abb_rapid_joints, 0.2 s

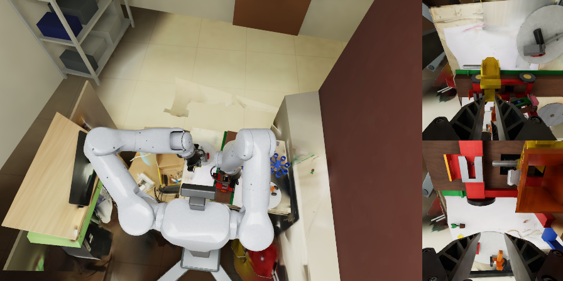R joints 37 -95 -73 -115 105 34 9, 293 -170 112, -2 -33 -94, 100 -10 1, 29. L joints -25 -49 38 -117 114 -36 31, 324 33 200, -3 -34 -94, 100 -8 0, 11. Camera -155 -47 1355, 48 3 -88, 10 -99 2
T_ROB_R: MoveAbsJ [36.9,-94.7,-72.7,-115.2,104.5,33.6,9.1], vmax, fine, tool0;
T_ROB_R: g_MoveTo 29.1;
T_ROB_L: MoveAbsJ [-25.3,-49.0,38.3,-116.9,113.7,-35.8,30.7], vmax, fine, tool0;
T_ROB_L: g_MoveTo 11.0;

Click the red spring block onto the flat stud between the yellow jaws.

T_ROB_R: MoveAbsJ [36.7,-93.1,-74.6,-117.3,103.9,31.8,7.1], vmax, fine, tool0;
T_ROB_R: g_MoveTo 29.4;
T_ROB_L: MoveAbsJ [-24.8,-50.4,37.0,-117.2,111.9,-37.0,29.2], vmax, fine, tool0;
T_ROB_L: g_MoveTo 0.0;
